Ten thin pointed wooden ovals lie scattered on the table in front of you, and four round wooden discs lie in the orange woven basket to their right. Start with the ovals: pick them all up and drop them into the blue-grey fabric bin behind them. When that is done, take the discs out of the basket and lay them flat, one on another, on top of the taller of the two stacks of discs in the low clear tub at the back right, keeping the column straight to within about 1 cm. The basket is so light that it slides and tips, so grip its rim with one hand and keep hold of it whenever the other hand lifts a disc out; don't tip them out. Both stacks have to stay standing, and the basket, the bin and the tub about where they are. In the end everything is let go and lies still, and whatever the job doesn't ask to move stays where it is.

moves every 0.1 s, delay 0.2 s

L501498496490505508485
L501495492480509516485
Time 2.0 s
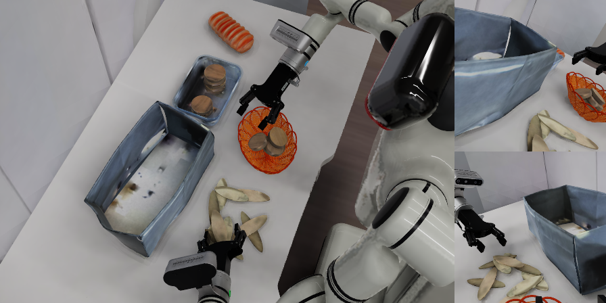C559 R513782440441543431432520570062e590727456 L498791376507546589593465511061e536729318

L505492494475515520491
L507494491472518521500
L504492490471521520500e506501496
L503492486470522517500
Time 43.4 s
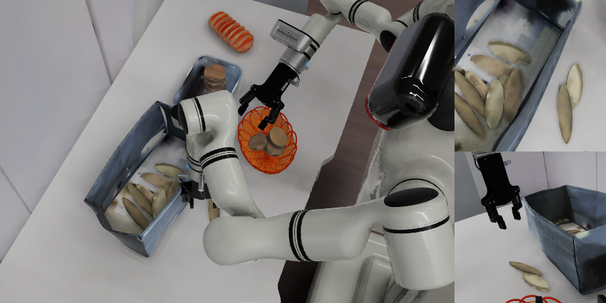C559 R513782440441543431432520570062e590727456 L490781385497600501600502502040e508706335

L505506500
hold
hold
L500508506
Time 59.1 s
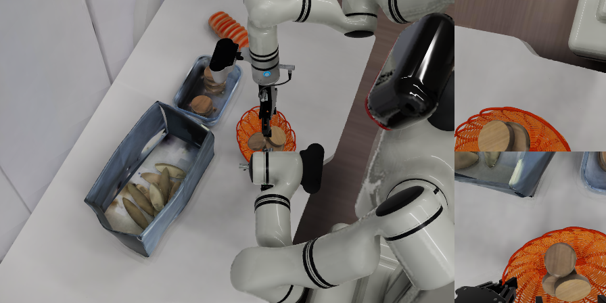C559 R524780437511598485521513597062e564713457 L524799416505588547490547413006e518719324

R485518502500500499500
R480526502
R477531500500499499500
R488530497
R496524494
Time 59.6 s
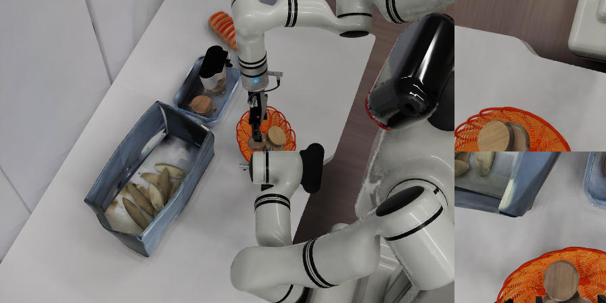C559 R519789438513598484522513597062e561711455 L524799416505588547490547412006e518719325

R503518495
R504512497
R503506498500499500494
R502502499500499500494e500497505
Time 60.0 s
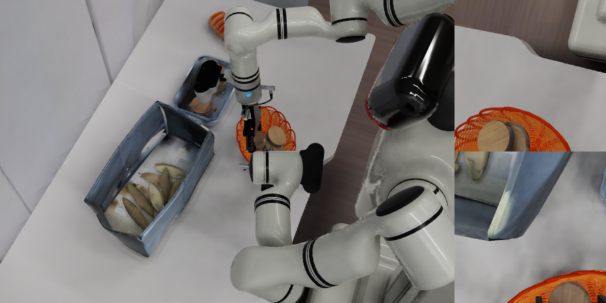C559 R517798437513598484522513597062e558711451 L524799416505588547491547412006e518719325

R500501500500500500488e499496506
R499500501500501500488
R500500501500500500488
R499499499500499500488
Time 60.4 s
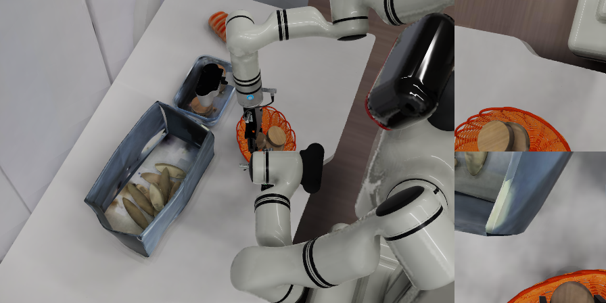C559 R518799436513598484522513597053e559711452 L524799416505588547491547412006e518719325

R499500499500499500494
R499500499500500500494
R500500499500500500494
R497491501500500500504
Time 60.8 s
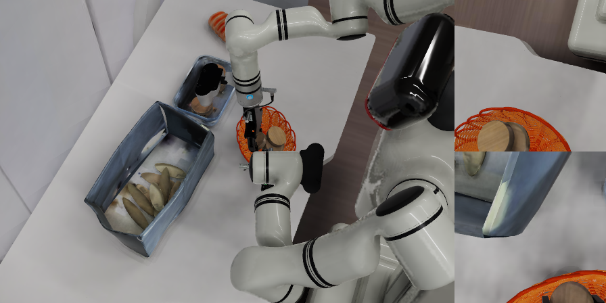C559 R518799437513598485522512597047e558710452 L524799416505588547491547412006e518719325

R494483502
R491470509500499502500
R490461514
R495470521502499506500
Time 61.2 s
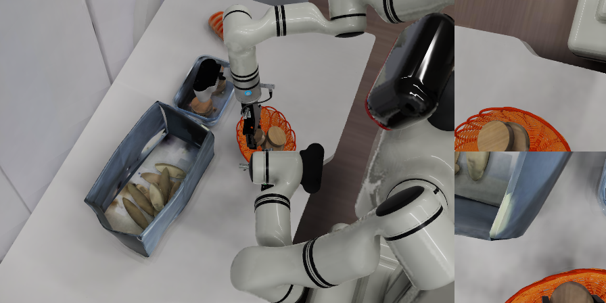C559 R516794437513598485522512597047e558709454 L524799416505588547491547412006e518719325

R499481522503499510500
R509491529504499511500
R509493536505499513500
R508493549506498518500
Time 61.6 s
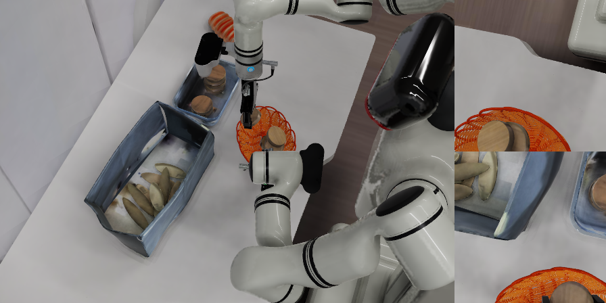C559 R513783445501599487518513598047e564709462 L524799416505588547491547412006e518719325

R504492561508497524500
R495499565509499525500
R487505562509499524500
R483507544507499519500
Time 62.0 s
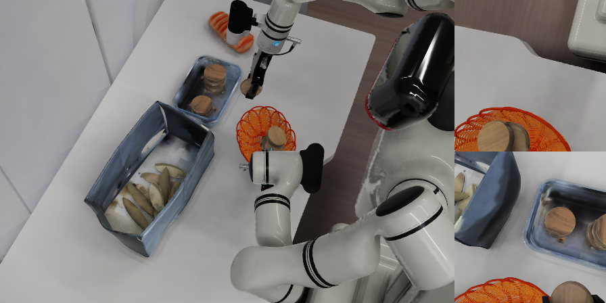C559 R513779464471596495509508599047e585716471 L524799416505588547491547412006e518719325

R484509529505500513500
R490505511502500507500
R498502502
hold
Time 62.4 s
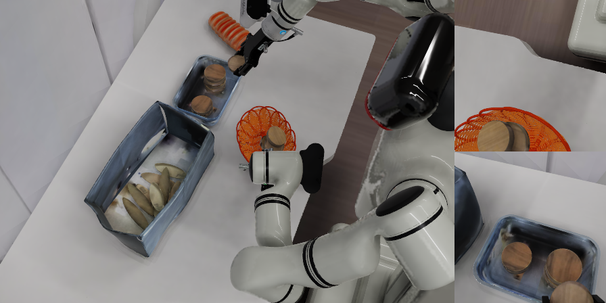C559 R506782481449586503506500600047e600719472 L524799416505588547491547412006e518719325

hold
hold
R490501502
R480503503
R469503503
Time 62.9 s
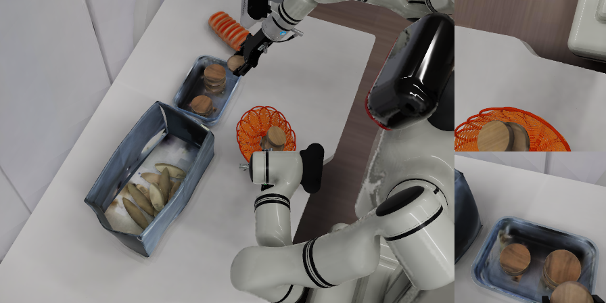C559 R506782481448586503507500600047e599720471 L524799416505588547491547412006e518719325

R464504503
R473508502
R484513499
R495513498
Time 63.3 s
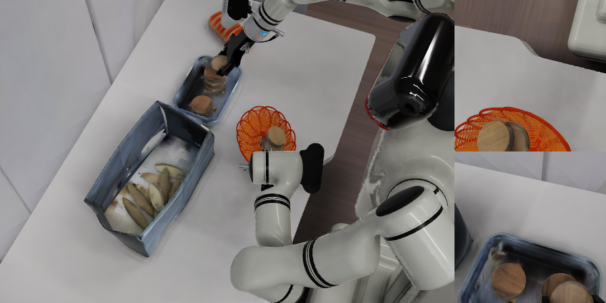C559 R495785483448585504507500600047e590718471 L524799416505588547491547412006e518719325

R498508497
R498503499500499500514
hold
R499499499500500500510
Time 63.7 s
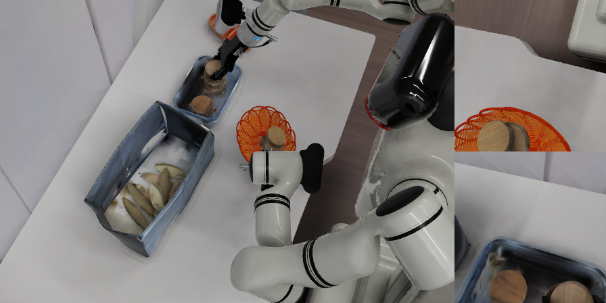C559 R492789483448585503507501600049e587718470 L524799416505588547491547412006e518719325

hold
hold
hold
hold
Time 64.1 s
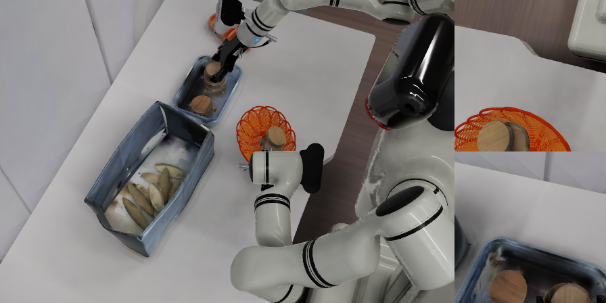C559 R492789483448585503507501600060e587718470 L524799416505588547491547412006e518719325

hold
R500488499
R500476499
R508471492502498497500
R519473482503496494500
R534486465505493488500
R546498455507491482500
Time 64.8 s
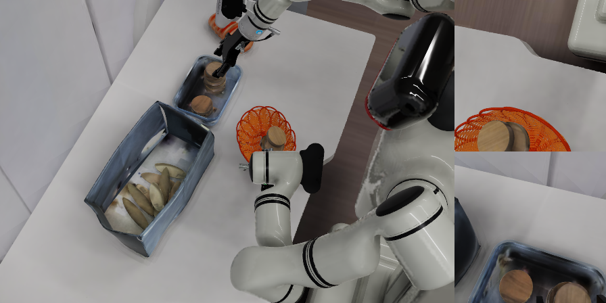C559 R494782481450586503506500600060e587717471 L524799416505588547491547412006e518719325

R549501448507489480500
R547499448506489481500e476505482
R547499447504489480500e473505477
R548500445503489480500
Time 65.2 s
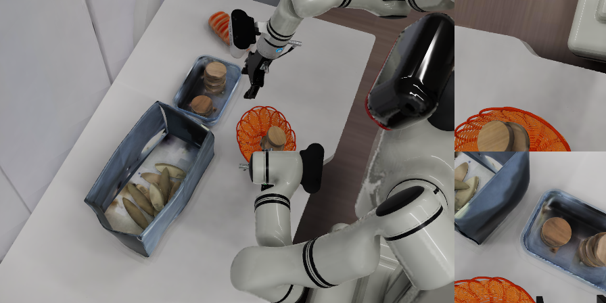C559 R514778461473596507491491599060e583716470 L524799416505588547491547412006e518719325

R537498455502490485500
R528499465501492488500
R514499482500496494500e488495496
R503500493e495494503
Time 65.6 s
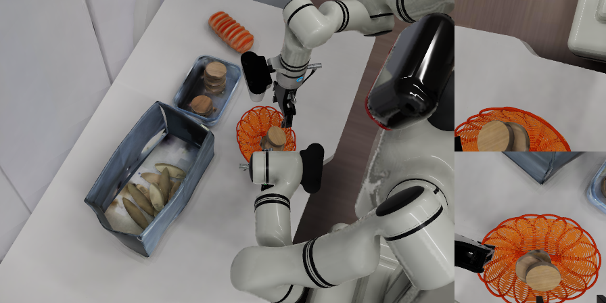C559 R532778442497600509476490596060e573718461 L524799416505588547491547412006e518719325

R498499502
hold
hold
hold
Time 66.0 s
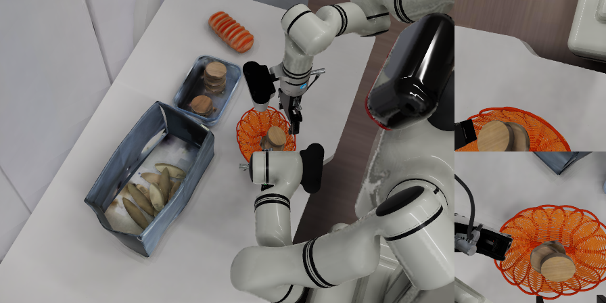C559 R534778439500600509473491596060e571717460 L524799416505588547491547412006e518719325

R497508500501501499500
R495516499501502499500
R492523498501503500500
R491528498501504500500e498499500
R494525499e499497503
R495519501
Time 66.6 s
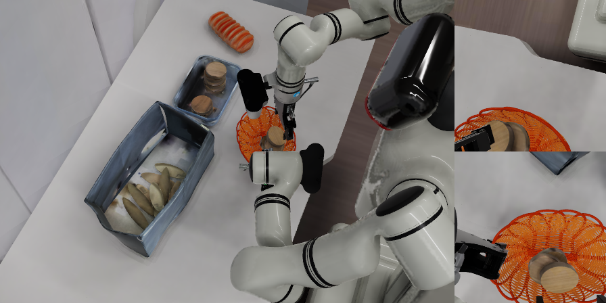C559 R532786439502599511477490597060e571717459 L524799416505588547491547412006e518719325

R497514501
R499512500
R500510500
R500509500
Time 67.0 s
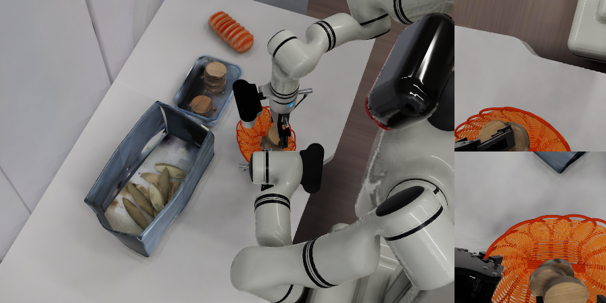C559 R530793439502599511478489597060e571717459 L524799416505588547491547412006e518719325

R500505500500500500494
R501502499500500500494e498495505
R501501499500500500488e497494506
R498499501500499500488
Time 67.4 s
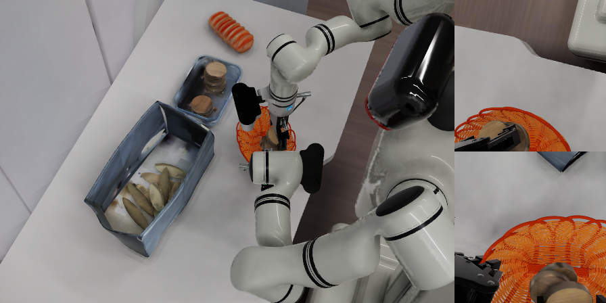C559 R530796439502599511478489597057e571718459 L524799416505588547491547412006e518719325

R499500501500500500488
R499500500500500500494
R500500500500500500494
R500500500499500500494
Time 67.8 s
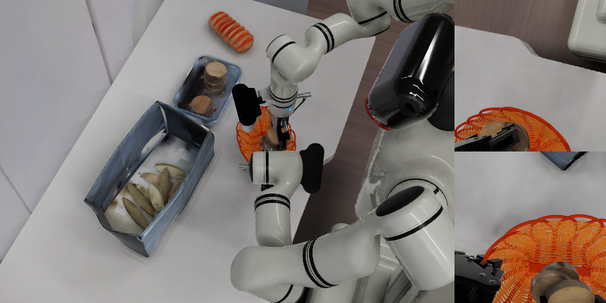C559 R530796439502599511478490597052e570716460 L524799416505588547491547412006e518719325

R500500500499500500504
hold
R501490499
R502480498
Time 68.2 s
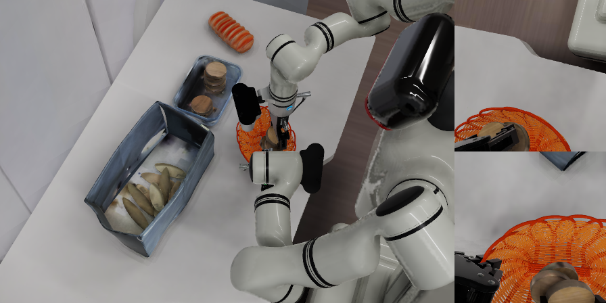C559 R530796439502599511478490597052e570716460 L524799416505588547491547412006e518719325

R498468504501496500500
R494460510501492500500
R480470526504473500500
R469484539506456498500
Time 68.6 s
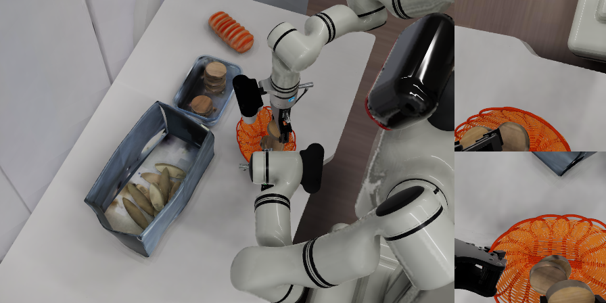C559 R530786439502599510474491596052e568713463 L524799416505588547491547412006e518719325

R463490545507454498500
R461490545507453498500
R462490544508454496500
R461490544509454496500
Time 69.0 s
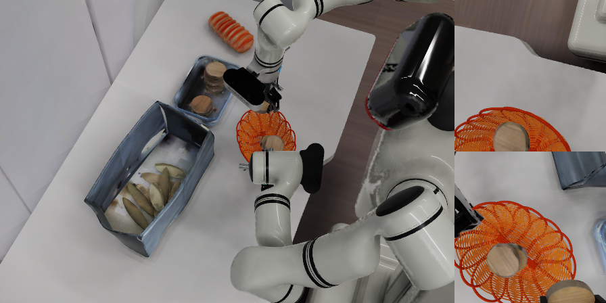C559 R518780454497598517421487560052e563701469 L524799416505588547491547412006e518719325

R461490543509454495500
R462491543510455493500
R467492536509463494500e490490494
R472493527507470496500e492494493
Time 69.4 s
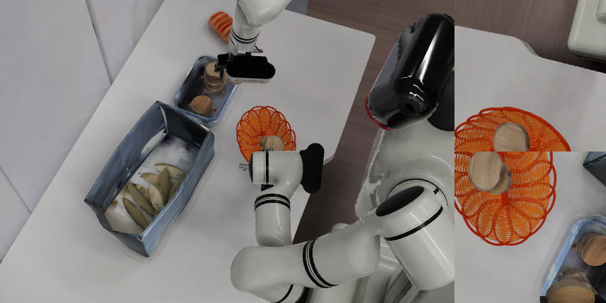C559 R502777473490596525401493489052e560692472 L524799416505588547491547412006e518719325

R486497513504484498500
R495499502
hold
hold
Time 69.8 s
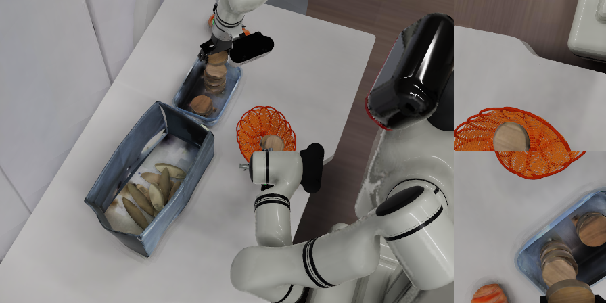C559 R493775482485595529411500455052e557689470 L524799416505588547491547412006e518719325

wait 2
R499511502
R498521506
R499526505
R500525502
R501518499
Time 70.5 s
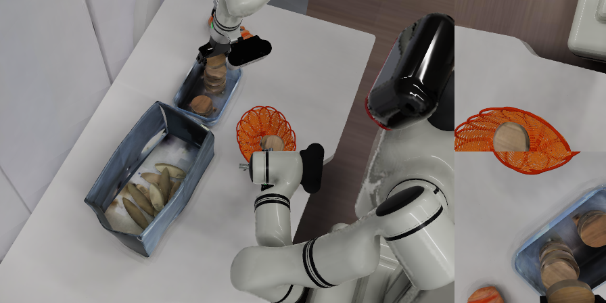C559 R492780484485594529410500455052e556691469 L524799416505588547491547412006e518719325

R502512499
R501506501500500499514
R501503501
R499500499500500500507
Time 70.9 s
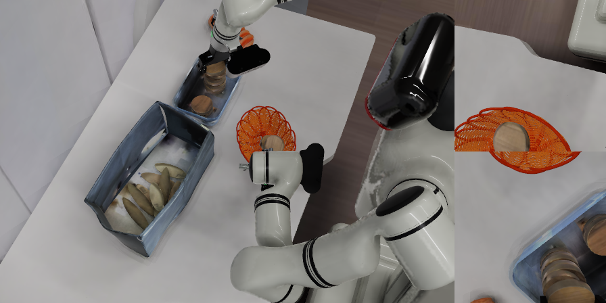C559 R492786484485595529410500455053e556694466 L524799416505588547491547412006e518719325

hold
hold
hold
hold
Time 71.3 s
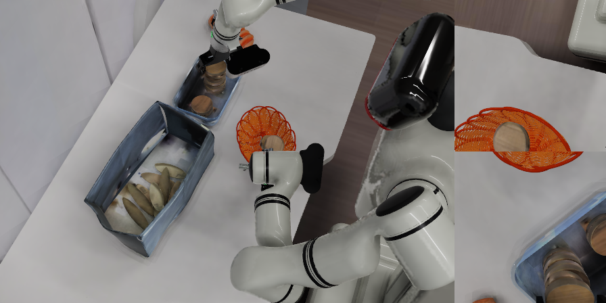C559 R492786484486595529410501456060e555694465 L524799416505588547491547412006e518719325

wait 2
R500488500
R500477500
R508473494499494500500
R517475484498488500500
R535491472498474501500
R545504461498461503500
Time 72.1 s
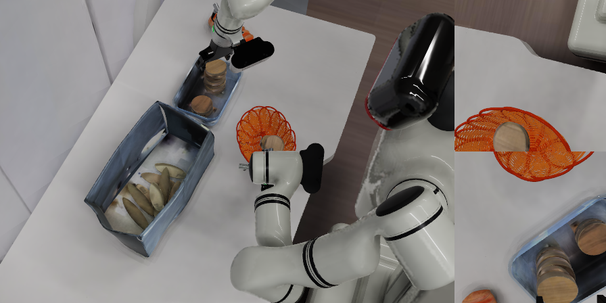C559 R493778479483595526414499448060e559691471 L524799416505588547491547412006e518719325

R553512458500457504500
R549510458501458507500
R548509455503458510500e560513516
R547509455505459512500e561514509
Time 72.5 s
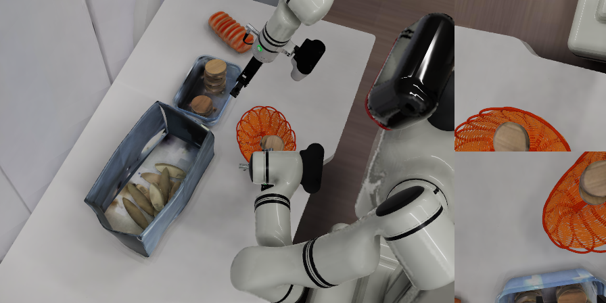C559 R510778460466594509457494410060e579692485 L524799416505588547491547412006e518719325

R540509464505469510500
R529506473505477509500
R514503488503488505500
R505501498
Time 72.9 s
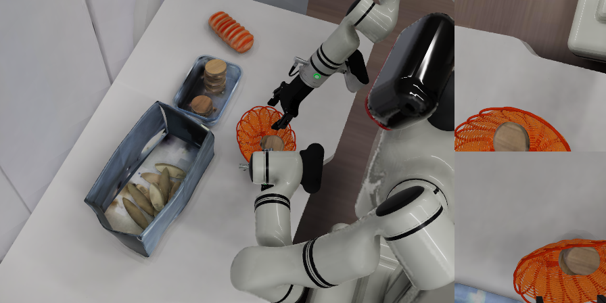C559 R527781442451587492512498401060e599696489 L524799416505588547491547412006e518719325

R500500503
R501501502
R501500502
R501501502
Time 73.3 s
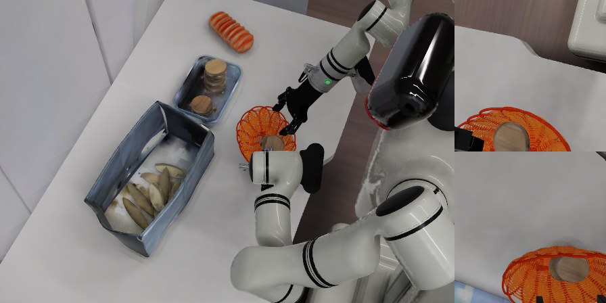C559 R530782440450586490518499402060e603698488 L524799416505588547491547412006e518719325

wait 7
R501509497502501498500
R502518492503501497500
R499524486503501497500
R496527485503501497500
R493524486
R491520488e499520485
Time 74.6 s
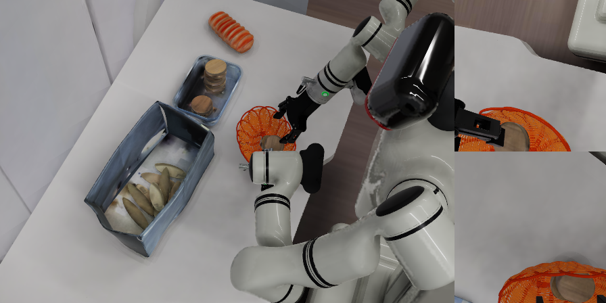C559 R530790438453588496516504401060e600705484 L524799416505588547491547412006e518719325

R493513493e503514489
R497509494
R498504497499501500494
R499501498499500500494
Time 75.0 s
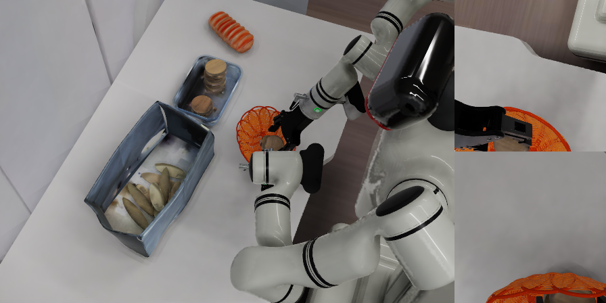C559 R528798435454589497516505401060e598712479 L524799416505588547491547412006e518719325

R500500498499500501488
R500501500500500500488
R500501500500500500488
R500500499500500500488
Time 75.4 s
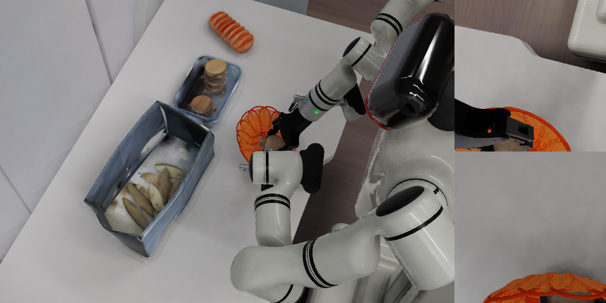C559 R527798434453588496516504401051e599713478 L524799416505588547491547412006e518719325

R501500500500500500494
R501501500500500500494
R501501499500500500494
R501500499500500499504
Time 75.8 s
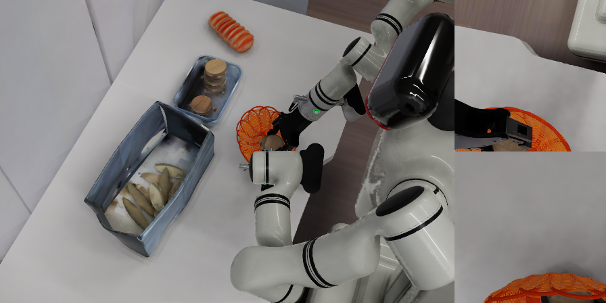C559 R527798434453588496516504401050e599713478 L524799416505588547491547412006e518719325

R503491499
R506482500
R504469506
R503461512500502500500
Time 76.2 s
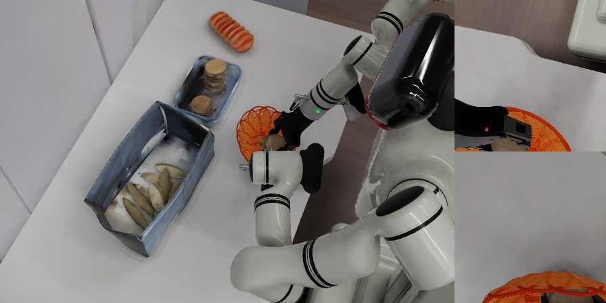C559 R528796434454589496517504401050e598711479 L524799416505588547491547412006e518719325

R486469528499506497500
R472481542499509493500
R461483550499510493500
R460484548498511493500e473474506
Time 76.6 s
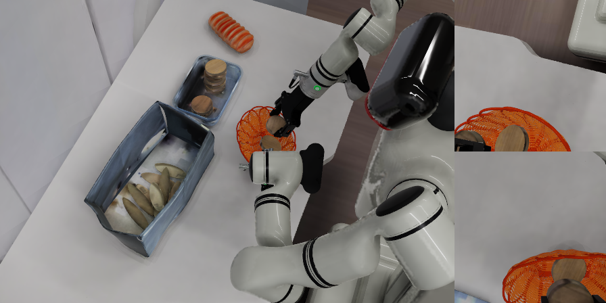C559 R526784442457590497510502401050e595703485 L524799416505588547491547412006e518719325

R458484549498512494500e471481500
R461486546498512493500
R459485546499512493500
R457484544499512494500
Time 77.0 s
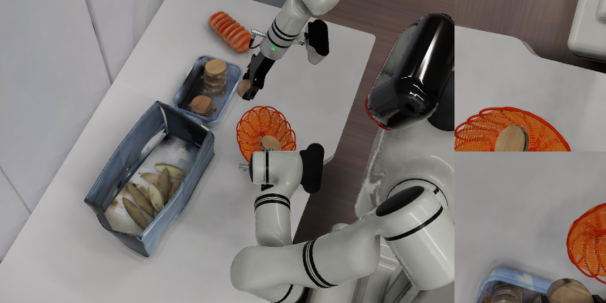C559 R509778464467594502494500400050e583692487 L524799416505588547491547412006e518719325

R466488530498509495500
R474491519498507496500
R487495505499503498500
R494497496
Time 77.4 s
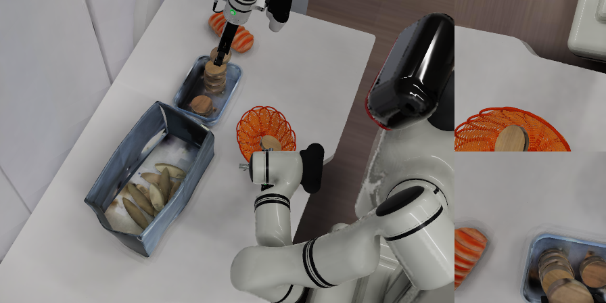C559 R495773483476597506478501402050e568686482 L524799416505588547491547412006e518719325

R500500496
R500500498
R500500497
R500500497
